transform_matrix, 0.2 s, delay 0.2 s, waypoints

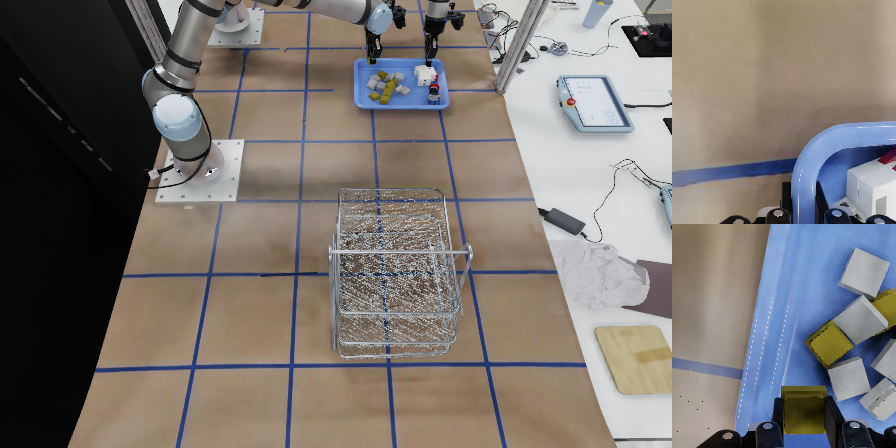R 557 87 70, -1 0 -100, 20 -98 0, 30. L 775 122 20, -1 -26 -96, -2 -96 26, 16. Camera 430 -1127 988, 0 49 -87, 100 0 -1
right matrix: 0.981 0.195 -0.009 0.557 0.195 -0.981 0.000 0.087 -0.009 -0.001 -1.000 0.070; gripper: 0.030
left matrix: 1.000 -0.017 -0.009 0.775 -0.019 -0.965 -0.262 0.122 -0.005 0.262 -0.965 0.020; gripper: 0.016

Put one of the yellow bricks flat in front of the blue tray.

right matrix: 0.675 0.738 -0.011 0.461 0.738 -0.675 -0.019 0.114 -0.021 0.005 -1.000 0.060; gripper: 0.017
left matrix: 1.000 -0.016 -0.011 0.775 -0.018 -0.967 -0.255 0.122 -0.007 0.255 -0.967 0.020; gripper: 0.000
